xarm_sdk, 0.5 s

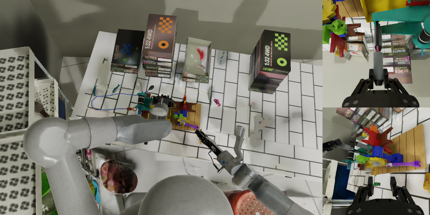R 397 -126 144, 75 54 -38, 3 -60 -80, 33. L 533 31 210, 68 -12 -72, 18 98 1, 18. Camera 68 54 1236, 38 -1 -93, 2 -100 2
right.set_servo_cartesian([396.8, -126.3, 144.3, -115.2, -27.7, -41.9])
right.set_gripper_position(407)
left.set_servo_cartesian([533.3, 30.7, 210.0, 179.5, 43.8, 169.3])
left.set_gripper_position(214)

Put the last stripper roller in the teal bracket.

right.set_servo_cartesian([396.8, -126.3, 144.3, -115.2, -27.6, -41.9])
right.set_gripper_position(413)
left.set_servo_cartesian([532.4, 31.1, 199.7, 180.0, 43.5, 169.8])
left.set_gripper_position(46)
